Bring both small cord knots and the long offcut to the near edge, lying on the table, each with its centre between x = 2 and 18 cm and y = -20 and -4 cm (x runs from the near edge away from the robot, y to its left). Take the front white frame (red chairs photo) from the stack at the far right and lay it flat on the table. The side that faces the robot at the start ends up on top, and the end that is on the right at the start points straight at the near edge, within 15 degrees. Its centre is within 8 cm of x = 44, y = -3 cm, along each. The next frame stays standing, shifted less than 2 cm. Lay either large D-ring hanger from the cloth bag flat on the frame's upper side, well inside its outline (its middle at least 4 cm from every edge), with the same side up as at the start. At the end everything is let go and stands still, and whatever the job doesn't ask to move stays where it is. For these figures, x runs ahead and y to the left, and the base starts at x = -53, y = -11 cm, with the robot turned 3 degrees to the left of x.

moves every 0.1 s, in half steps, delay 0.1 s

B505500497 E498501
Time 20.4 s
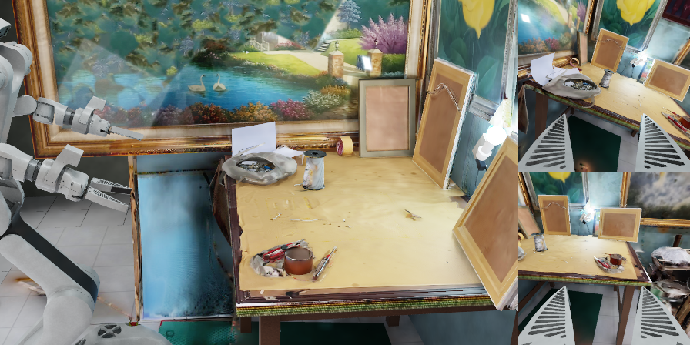C520 R410656616592538511513497401119e247611617 L394650749594533514524469408119e234612709 E500533

B510499499
B515498499
B519498499
B521497499
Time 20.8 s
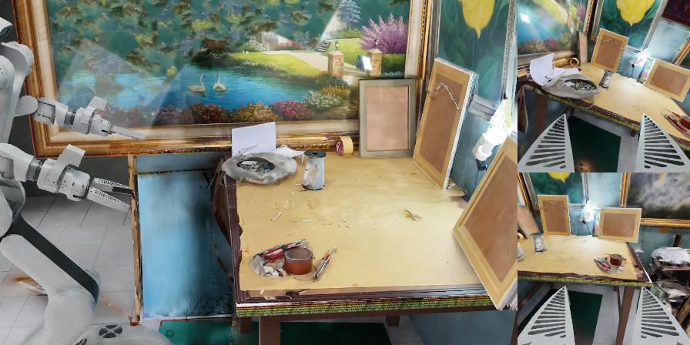C520 R412656616592538511513497401119e249611617 L397650749594533513524469408119e236612709 E500533

B521497499
B522496500
B522496500
B522496500
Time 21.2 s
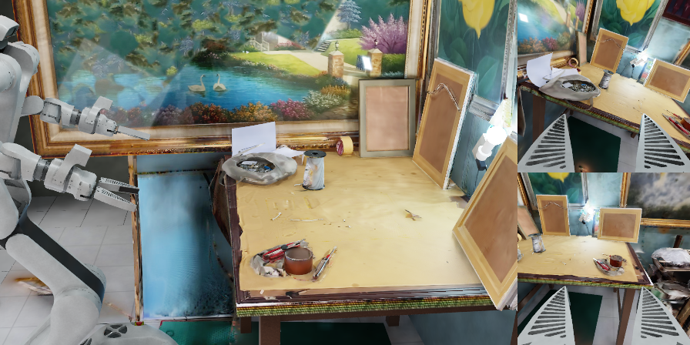C520 R417656617592538511513497401119e254611617 L401649749594533513524469408119e241612710 E500533

B522496499
B522496500
B522496500
B521496499
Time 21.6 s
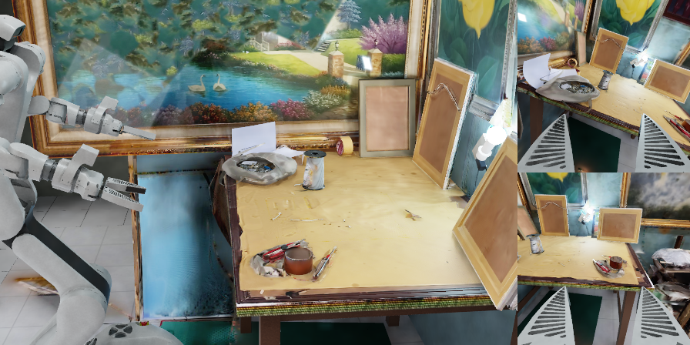C520 R421656617592538511513497401119e258611618 L407649750594533513524469408119e246612710 E500533

B521496499
B521496500
B522496500
B522496500
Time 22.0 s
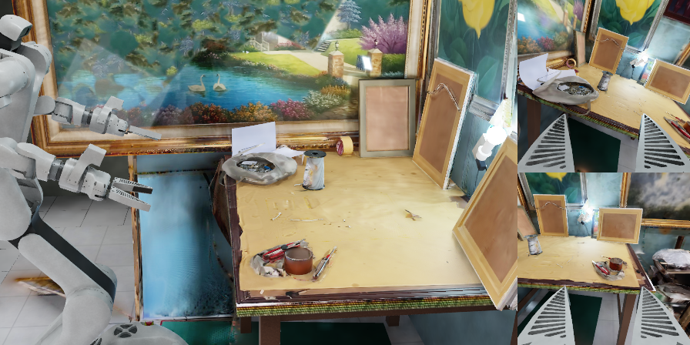C520 R426656617592538511513497401119e263611618 L411649750594533513524469408119e251612710 E500533

B522495499
B522495499
B522495500
B522496500
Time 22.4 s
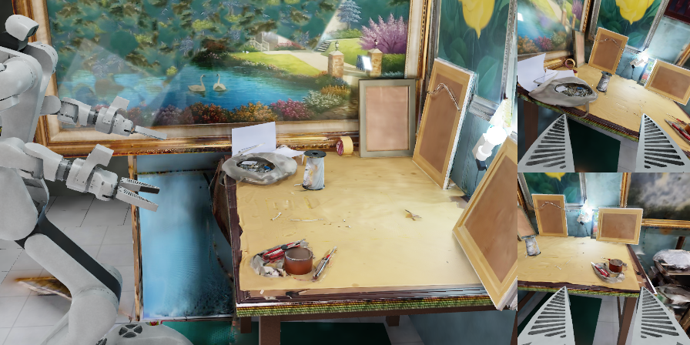C520 R431656617592538511513497401119e268611618 L416649749594533513524469408119e256612710 E500533

B522496499
B522496499
B522496500
B522496500
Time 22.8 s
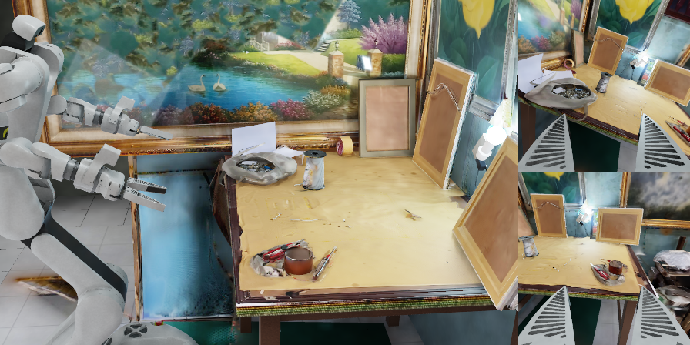C520 R436656617592538511513497401119e273611618 L421649750594533513524469408119e261612710 E500533

B521496500
B521496500
B521496499
B522496499
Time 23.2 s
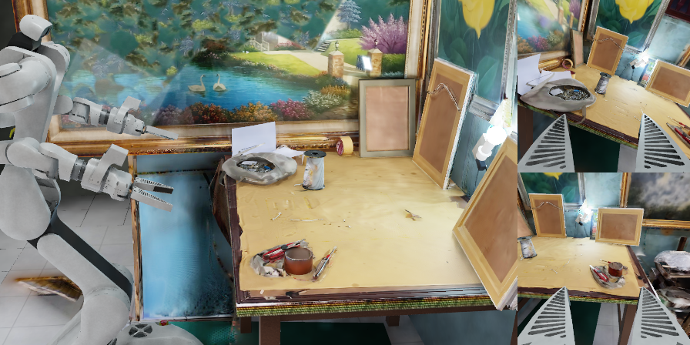C520 R441656617592538511513497401119e278611618 L426649750594533513524469408119e266612710 E500533

B522496500
B522496500
B522496499
B522496500
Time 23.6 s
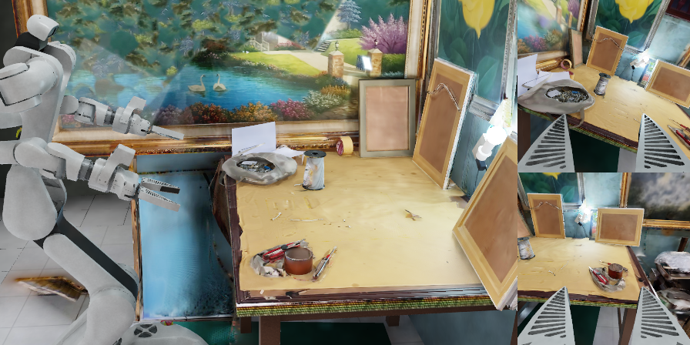C520 R446656617592538510513497401119e283611618 L431649750594533513523469408119e271612710 E500533

B522496500
B522495499
B522495499
B522495500
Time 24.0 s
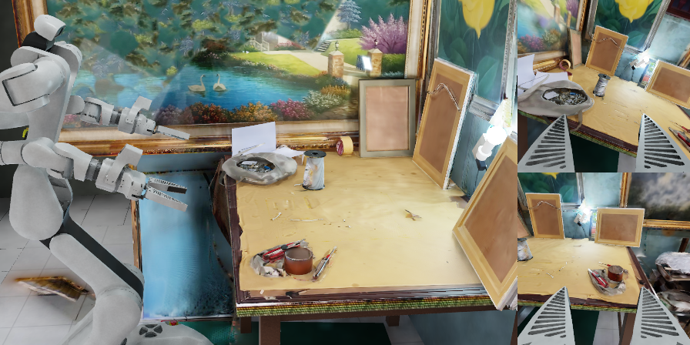C520 R451656617592538510512497401119e288611618 L436649750594533513523469408119e276612711 E500533

B521496500
B521496499
B521496499
B522496500
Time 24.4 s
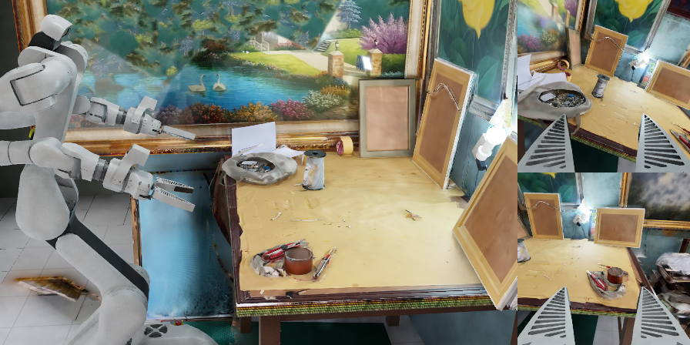C520 R456656617592538510512497401119e293611618 L441649750594532513523469408119e281612711 E500533

B522496500
B522496500
B522496499
B522496500
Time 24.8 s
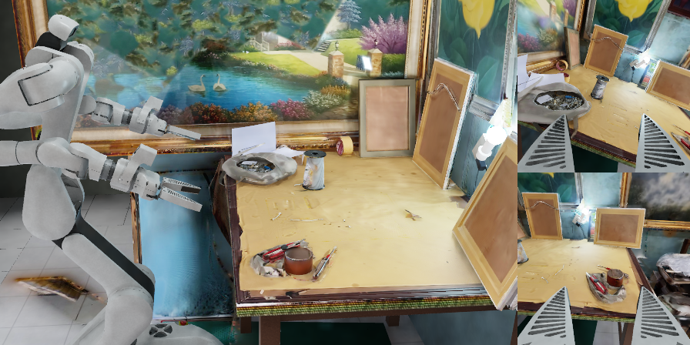C520 R461656617592538510512497401119e298611618 L446649750594532513523469408119e286612711 E500533

B522496500
B522496499
B522496499
B522496500
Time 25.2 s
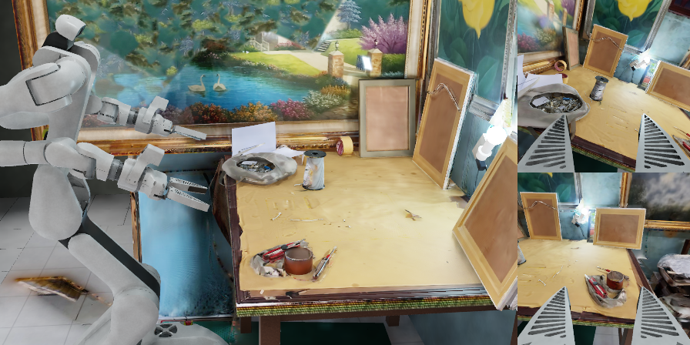C520 R466656617592538510512497401119e303611619 L451649750594532513523469408119e291612711 E500533

B522496500
B521495500
B521495500
B521495499
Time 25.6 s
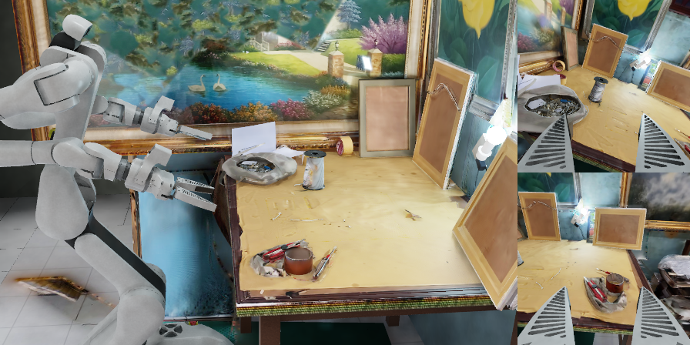C520 R470656617592538510512497401119e308611619 L456649750594532513523469408119e296612711 E500533

B522496499
B522496500
B522496500
B522496499
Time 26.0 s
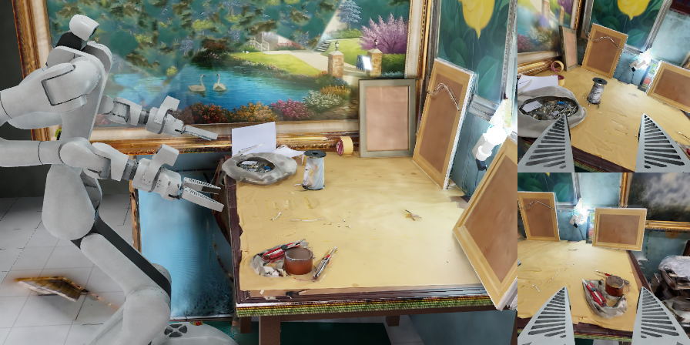C520 R475656617592538510512497401119e312611619 L461649750594532513523469408119e301612711 E500533

B522496499
B522496500
B522496500
B522496499
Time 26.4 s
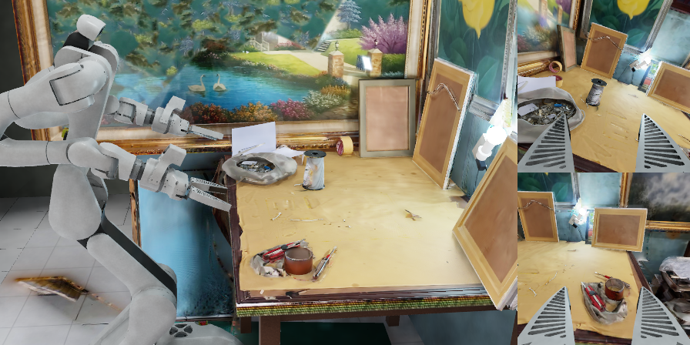C520 R480656617592538510512497401119e317611619 L466649750594532513523469408119e306612711 E500533

B522496500
B522496500
B521496499
B521496499
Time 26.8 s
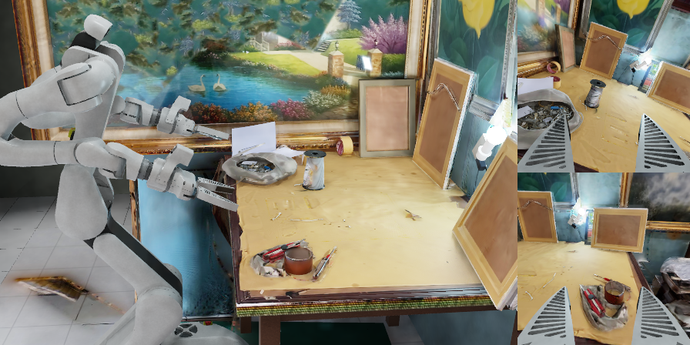C520 R485656617592538510512497401119e322611619 L471649750594532513523469408119e311612711 E500533

B521496500
B522496500
B522496500
B522496499
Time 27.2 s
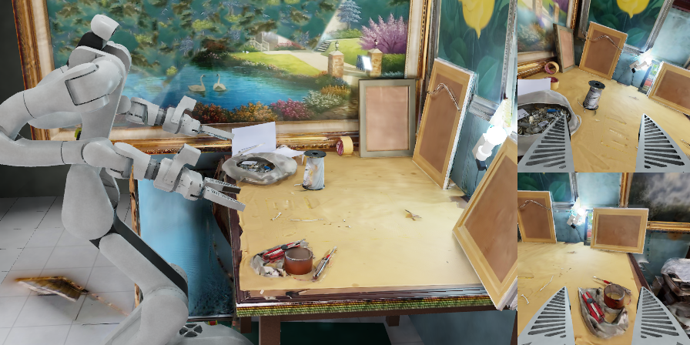C520 R490656617592538510512497401119e327611619 L476649750594532513523469408119e315612711 E500533

B522495499
B522495500
B522495500
B522496499
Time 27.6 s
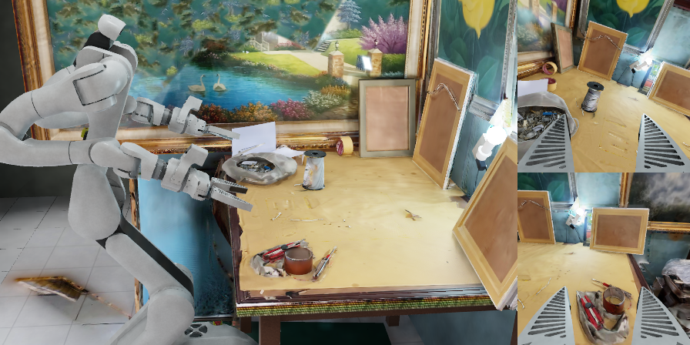C520 R495656617592538510512497401119e332611619 L481649750594532512523469408119e320612712 E500533

B522496499
B522496500
B521496500
B521496499
